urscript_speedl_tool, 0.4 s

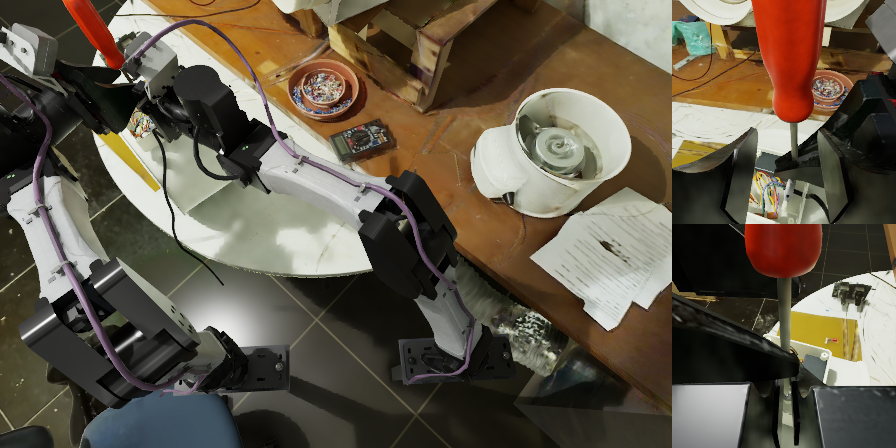R -310 526 430, -86 4 51, 51 0 86, 5. L -313 467 425, 54 1 84, 84 1 -54, 49. Camera 798, 0 92 38, 100 0 0

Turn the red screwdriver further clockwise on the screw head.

speedl(in_tool([-0.002, 0.002, 0.001, 0.00, -0.01, 0.00]), a=5) # right
rq_move(255) # right
speedl(in_tool([0.004, -0.001, -0.002, 0.01, 0.00, 0.01]), a=5) # left
rq_move(231) # left
